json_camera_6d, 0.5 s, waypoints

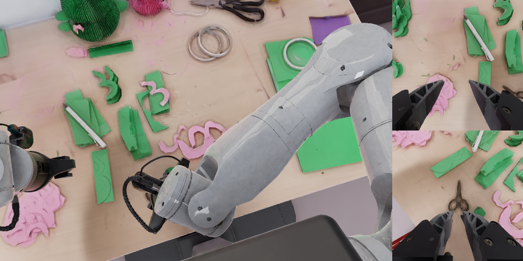R -74 135 739, -31 11 94, 43 -87 24, 20. L -300 88 718, -3 13 99, 98 -19 5, 52. Camera 786, 0 -27 -96
{"right": {"position": [-0.074, 0.135, 0.739], "rotation": [-0.850, -0.479, -0.222, 0.427, -0.871, 0.244], "gripper": 0.020}, "left": {"position": [-0.300, 0.088, 0.718], "rotation": [-0.193, -0.974, 0.119, 0.981, -0.188, 0.055], "gripper": 0.052}}

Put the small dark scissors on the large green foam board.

{"right": {"position": [-0.082, 0.134, 0.748], "rotation": [-0.850, -0.475, -0.225, 0.424, -0.873, 0.241], "gripper": 0.020}, "left": {"position": [-0.300, 0.088, 0.719], "rotation": [-0.193, -0.974, 0.119, 0.981, -0.188, 0.056], "gripper": 0.051}}
